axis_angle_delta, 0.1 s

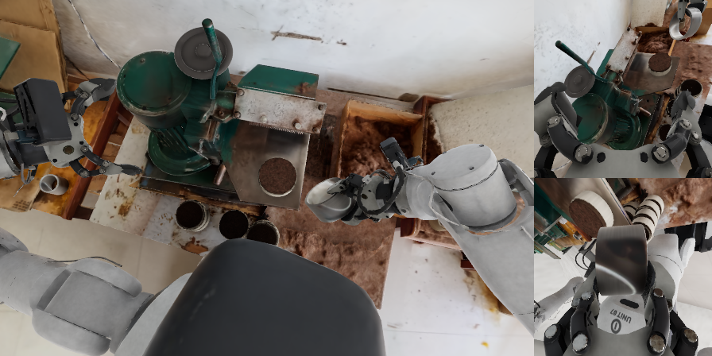R 328 -89 393, -11 52 -85, -40 -80 -44, 54. L 280 273 563, 64 -67 -37, -77 -56 -31, 120. Camera 184 12 988, 22 9 -97, 36 -93 0

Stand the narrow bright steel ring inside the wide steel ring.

right position: 0.0 0.5 2.2; rotation: 0.98 0.06 -0.20 2.8; gripper: 3.4
left position: 0.0 0.0 0.0; rotation: -0.49 -0.86 -0.13 0.1; gripper: 12.0
